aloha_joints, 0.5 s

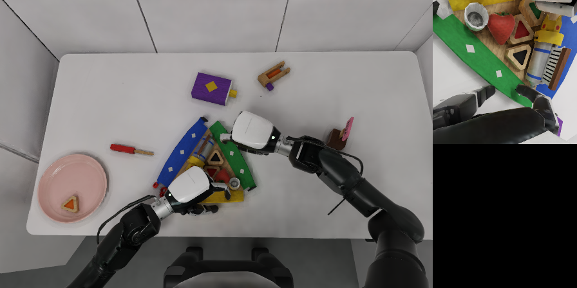R joints -29 -31 46 6 -48 -24 2, 414 -34 48, 11 33 -94, 28 90 34, 31, tips -12 126 171, -9 180 168, -14 119 104, -35 126 109, -55 129 107. L joints 0 28 -35 -23 38 -9 -21, 256 4 40, -20 -58 -79, 64 -69 34, 31, tips 3 123 175, 1 177 171, 10 120 106, 31 124 110, 49 127 105. Camera 150 -7 849, 32 2 -95, -2 -100 -3
[0.007, 0.483, -0.614, -0.396, 0.669, -0.152, -0.372, 0.32, 0.003, 0.123, 0.175, 0.001, 0.177, 0.171, 0.010, 0.120, 0.106, 0.031, 0.124, 0.110, 0.049, 0.127, 0.105, -0.505, -0.544, 0.795, 0.103, -0.830, -0.423, 0.028, 0.32, -0.012, 0.126, 0.171, -0.009, 0.180, 0.168, -0.014, 0.119, 0.104, -0.035, 0.126, 0.109, -0.055, 0.129, 0.107]

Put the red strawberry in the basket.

[-0.007, 0.502, -0.645, -0.386, 0.672, -0.145, -0.344, 0.30, 0.003, 0.123, 0.175, 0.001, 0.177, 0.171, 0.010, 0.120, 0.106, 0.031, 0.124, 0.110, 0.049, 0.127, 0.105, -0.531, -0.559, 0.887, 0.137, -0.822, -0.382, -0.050, 0.28, -0.012, 0.126, 0.171, -0.009, 0.181, 0.168, -0.014, 0.119, 0.104, -0.035, 0.126, 0.109, -0.055, 0.129, 0.106]
